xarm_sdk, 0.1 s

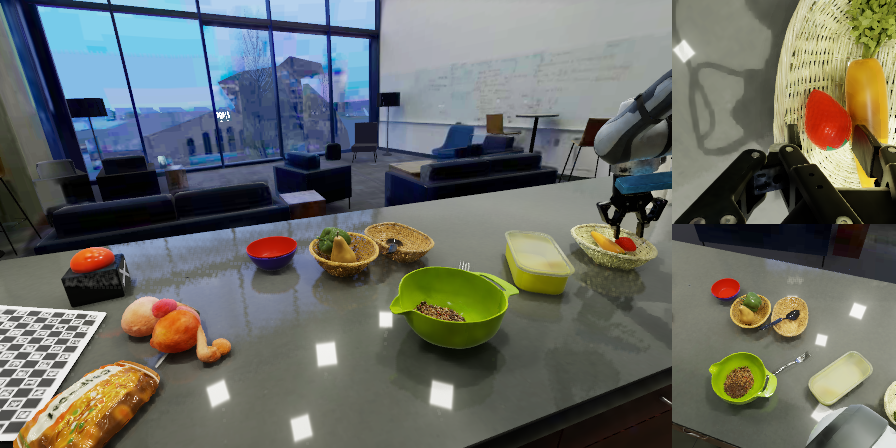R 495 -399 66, -10 -14 -99, 61 77 -17, 44. Camera 3 588 416, 89 -31 -35, -34 -94 -4
arm.set_servo_cartesian([494.5, -398.9, 65.7, -170.1, 0.7, 141.8])
arm.set_gripper_position(431)

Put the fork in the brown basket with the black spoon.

arm.set_servo_cartesian([494.2, -382.2, 115.1, -170.3, -0.3, 141.9])
arm.set_gripper_position(330)
